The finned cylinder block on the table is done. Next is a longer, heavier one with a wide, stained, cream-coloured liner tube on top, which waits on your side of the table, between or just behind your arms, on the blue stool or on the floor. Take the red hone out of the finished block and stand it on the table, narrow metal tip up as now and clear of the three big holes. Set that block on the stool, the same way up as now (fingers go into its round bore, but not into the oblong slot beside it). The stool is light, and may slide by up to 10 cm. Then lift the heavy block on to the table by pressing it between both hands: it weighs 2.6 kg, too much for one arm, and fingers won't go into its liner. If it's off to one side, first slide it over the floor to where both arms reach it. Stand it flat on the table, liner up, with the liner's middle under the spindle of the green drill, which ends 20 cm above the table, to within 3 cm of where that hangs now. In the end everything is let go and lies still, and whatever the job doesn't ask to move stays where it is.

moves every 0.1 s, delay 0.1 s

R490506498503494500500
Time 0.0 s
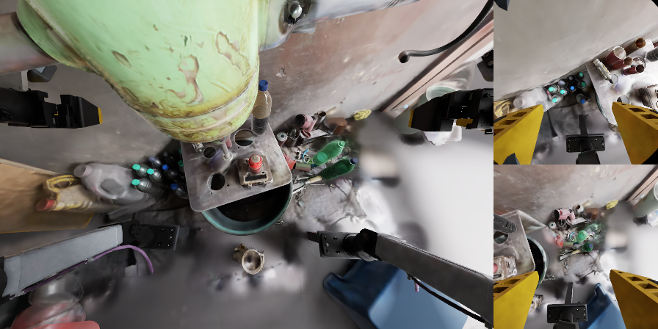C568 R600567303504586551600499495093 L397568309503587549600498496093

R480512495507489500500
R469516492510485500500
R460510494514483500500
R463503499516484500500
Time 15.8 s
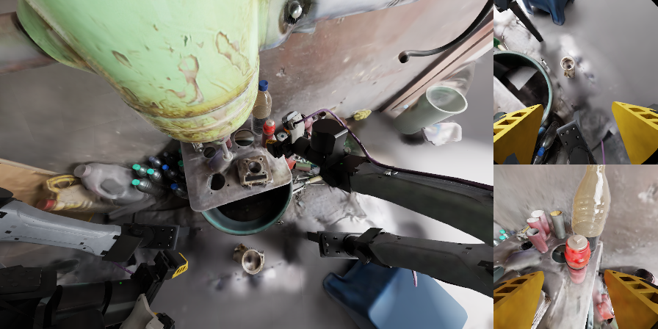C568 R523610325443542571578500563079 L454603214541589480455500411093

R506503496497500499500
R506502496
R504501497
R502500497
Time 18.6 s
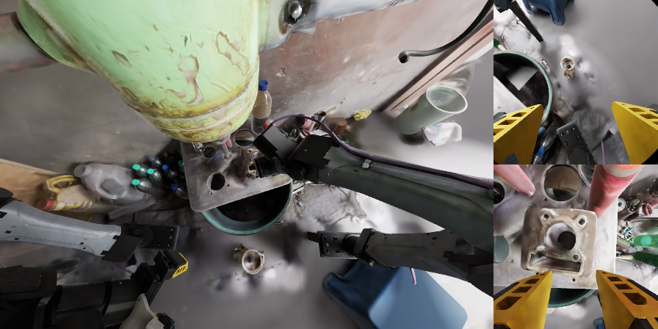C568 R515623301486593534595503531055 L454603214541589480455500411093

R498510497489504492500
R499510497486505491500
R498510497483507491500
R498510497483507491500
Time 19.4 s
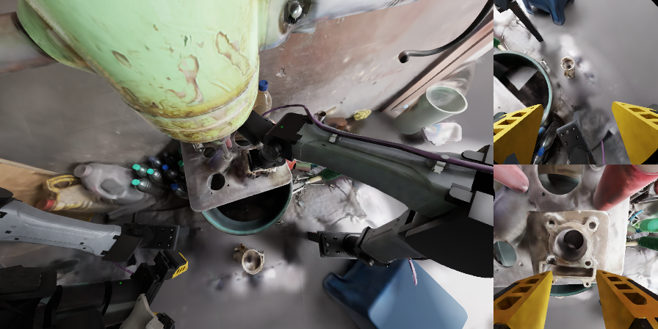C568 R511623302492598518597503523055 L454603214541589480455500411093

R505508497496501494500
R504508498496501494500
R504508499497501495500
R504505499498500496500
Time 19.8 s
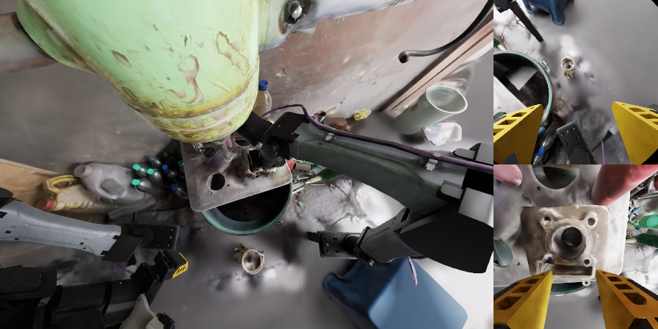C568 R511625301496599515598500522055 L454603214541589480455500411093

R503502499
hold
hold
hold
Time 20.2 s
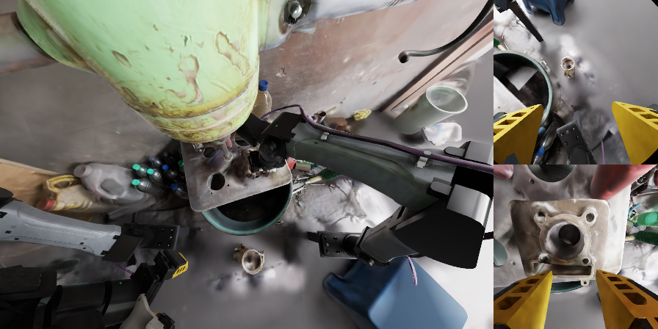C568 R512625300497599514598500522055 L454603214541589480455500411093

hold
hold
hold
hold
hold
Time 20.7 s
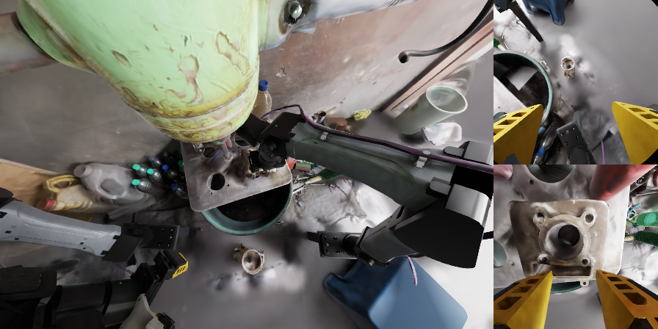C568 R512625301498599514598499522055 L454603214541589480455500411093

R489499505499500500500
R478499509498499500500
R480500507
R483501503497500499505
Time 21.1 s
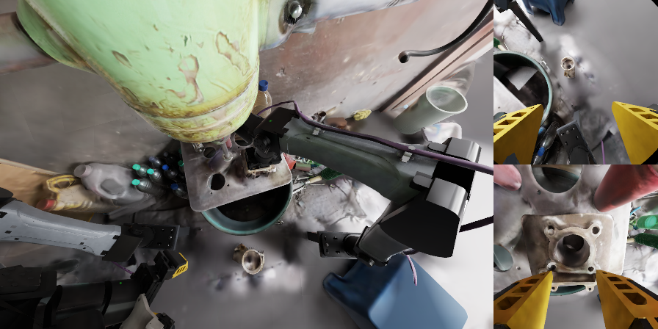C568 R507625305497599515598500522055 L454603214541589480455500411093

R486501497495500498505
R482500499496499499500
R484501496496499499500
R488501493495499499500
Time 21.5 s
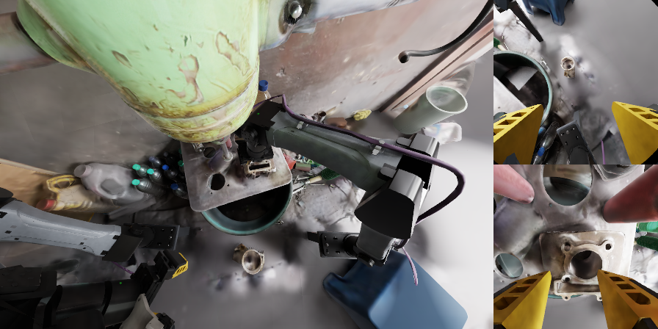C568 R502625308498599514598498522059 L454603214541589480455500411093

R492501492495499499500
R492501492495499500500
R492502492495499500500
R489502493495499500500
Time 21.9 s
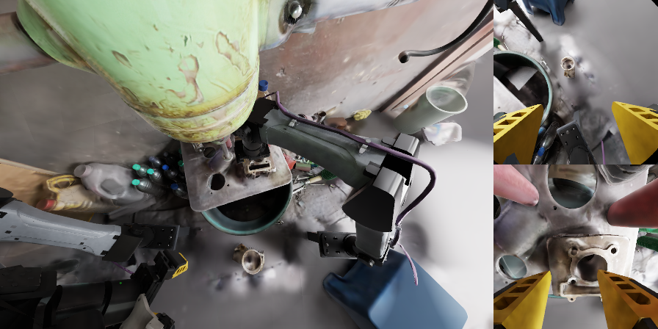C568 R500624309499599513598498522059 L454603214541589480455500411093

R488503492494499500500
R489503491494499500500
R493503489494499500500
R496503488495499500500
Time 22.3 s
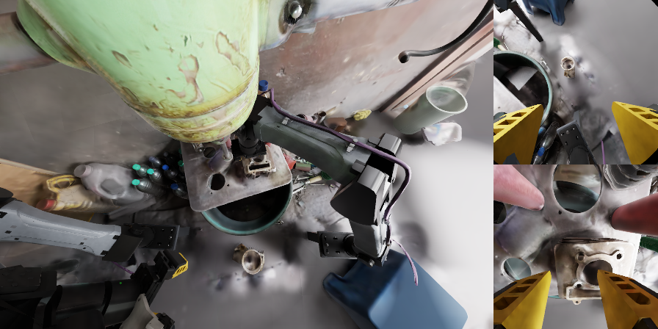C568 R498624310500599512597498522059 L454603214541589480455500411093

R496502488496499500500
R496502489496500501500
R495502489496500501500
R495502490496499501500
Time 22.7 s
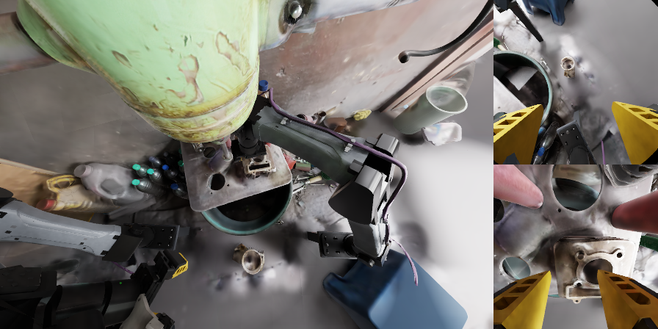C568 R498625309500599510597497522059 L454603214541589480455500411093

R496502491497499501500
R497502494
R499501497
R500501498
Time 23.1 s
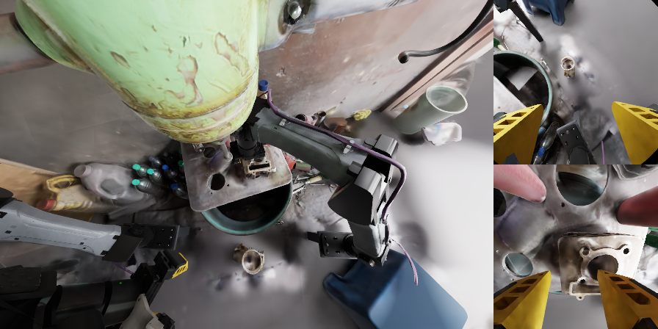C568 R497625307499600508597499523059 L454603214541589480455500411093

hold
hold
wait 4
R501509499
R501515498
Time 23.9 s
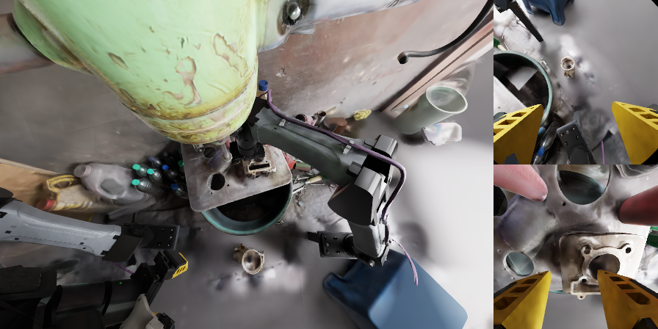C568 R497625307500600507597499523059 L454603214541589480455500411093

R500514499
R495510503502499502500
R492507506503499504500
R493508506503499503500
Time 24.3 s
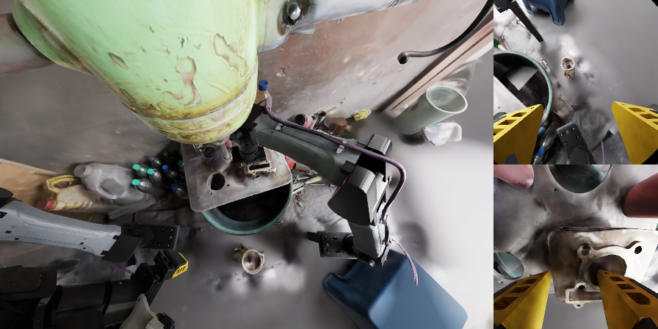C568 R498630306502600506597497523059 L454603214541589480455500411093

R494509506503499503500
R494509506503499503500
R495510505502499502500
R497511503
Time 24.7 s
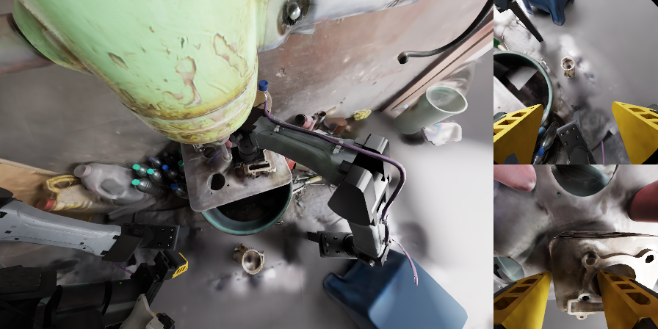C568 R497632307500600507597498523059 L454603214541589480455500411093

R499510502
R499509502
R500507501
R500506501
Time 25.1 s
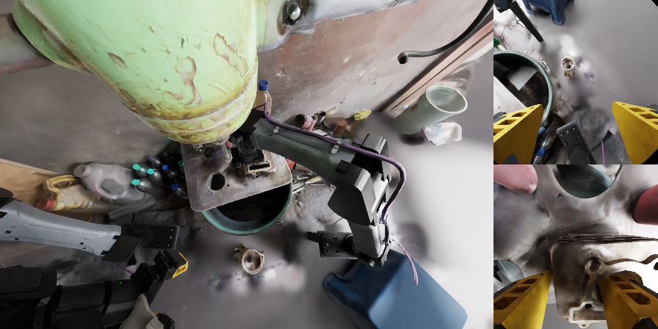C568 R497634307499600508597499523059 L454603214541589480455500411093

R500506501
R500505501
R500505501
R501504500
R501504500
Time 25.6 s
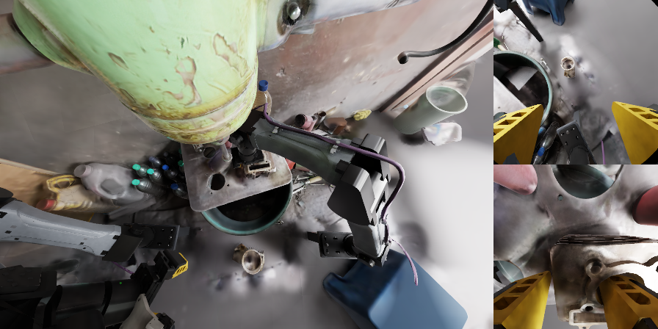C568 R496634307499600508597499523059 L454603214541589480455500411093

R501503500
R501502499
hold
hold
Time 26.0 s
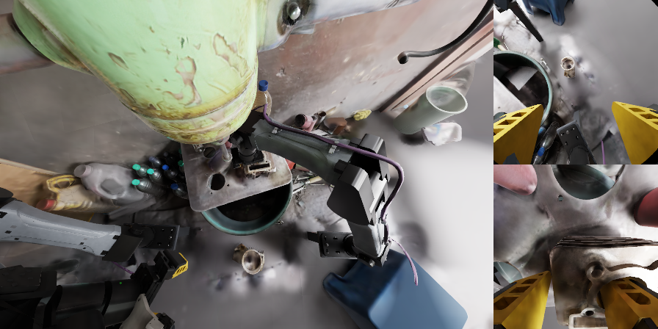C568 R496635308499600509597499524059 L454603214541589480455500411093

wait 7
R502500499500500499462
R501500500500500500462
R499500499499500501475
R499500499499500501475
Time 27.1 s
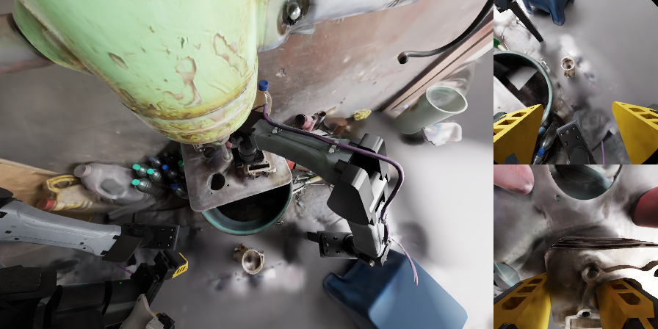C568 R497635308500600509597498524048 L454603214541589480455500411093

R499500499499500501475
R498490502502500502490
R498481505504500503490
R499468506506500503490
R500455506508500504490
R506445503508500504490
R511436498507500504490
R525434493507500504490
R524434493507500504490
R534432491508500504490
R523433501511500506490
R523432506514500507490
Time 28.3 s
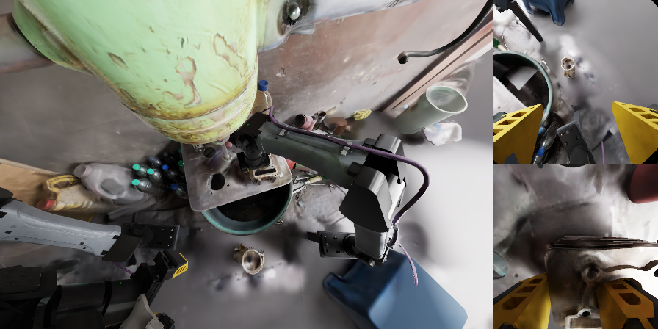C568 R505634300504600502597496525048 L454603214541589480455500411093

R528433509515500508490
R521434512516500509490
R528434511516500508490
R532435512517500508490
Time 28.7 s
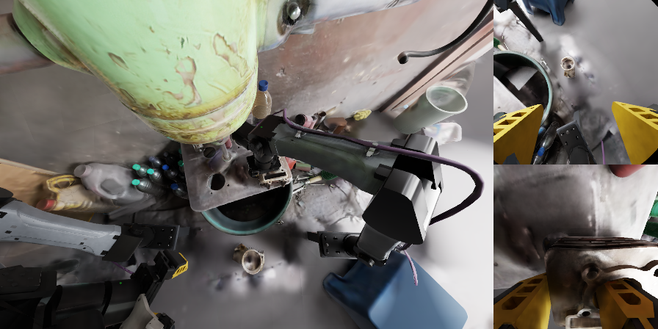C568 R514633297505600500597495524048 L454603214541589480455500411093

R539438510517500508490
R545440509517500507490
R545442511517500507490
R529445515518500507490
